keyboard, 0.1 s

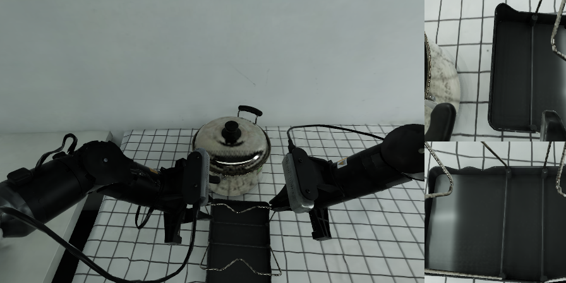R 107 386 199, -61 79 11, 2 -12 99, 3. L -27 397 200, 61 78 12, -5 18 -98, 27. Camera 595, -3 73 69, 100 4 0

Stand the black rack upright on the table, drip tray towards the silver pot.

R> x3 L> x2
